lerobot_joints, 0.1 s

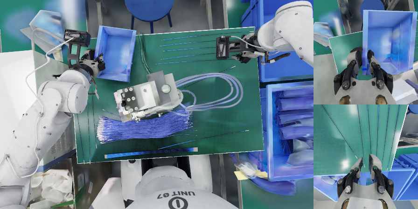R joints -154 51 129 -77 -18 -45 28, 478 -277 52, 2 19 -98, 100 -9 1, 17. L joints 56 -43 -50 -106 36 27 -52, 501 224 74, 62 -16 -77, -20 -98 5, 13. Camera 310 25 750, 0 0 -100, -8 -100 0
{"right_j1.pos": -154.1, "right_j2.pos": 51.1, "right_j3.pos": 128.7, "right_j4.pos": -76.6, "right_j5.pos": -18.4, "right_j6.pos": -45.4, "right_j7.pos": 27.8, "right_grip.pos": 15, "left_j1.pos": 56.2, "left_j2.pos": -43.0, "left_j3.pos": -49.5, "left_j4.pos": -106.4, "left_j5.pos": 35.9, "left_j6.pos": 26.9, "left_j7.pos": -52.1, "left_grip.pos": 10}

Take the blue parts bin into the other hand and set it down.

{"right_j1.pos": -153.9, "right_j2.pos": 52.0, "right_j3.pos": 126.6, "right_j4.pos": -76.6, "right_j5.pos": -19.9, "right_j6.pos": -45.2, "right_j7.pos": 25.2, "right_grip.pos": 14, "left_j1.pos": 56.5, "left_j2.pos": -43.1, "left_j3.pos": -49.4, "left_j4.pos": -105.8, "left_j5.pos": 35.9, "left_j6.pos": 26.6, "left_j7.pos": -51.5, "left_grip.pos": 0}
